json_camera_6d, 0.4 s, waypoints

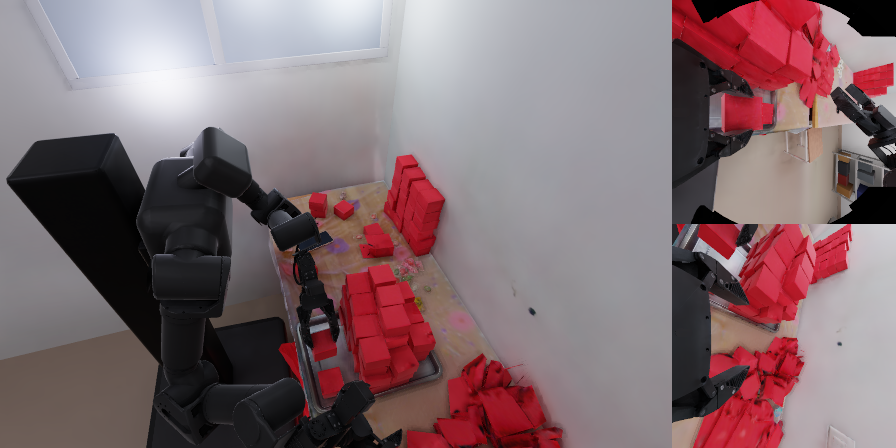R 121 426 782, 68 11 72, 55 57 -61, 108. L -37 345 981, 22 98 -3, -95 21 -22, 60. Camera 1056, 0 -71 -70
{"right": {"position": [0.121, 0.426, 0.782], "rotation": [0.479, -0.812, -0.332, 0.550, 0.573, -0.608], "gripper": 0.108}, "left": {"position": [-0.037, 0.345, 0.981], "rotation": [0.206, -0.074, -0.976, -0.954, 0.207, -0.218], "gripper": 0.060}}

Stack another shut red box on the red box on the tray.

{"right": {"position": [0.121, 0.426, 0.782], "rotation": [0.479, -0.812, -0.332, 0.550, 0.573, -0.608], "gripper": 0.108}, "left": {"position": [-0.014, 0.405, 0.940], "rotation": [0.216, -0.073, -0.974, -0.950, 0.217, -0.226], "gripper": 0.058}}
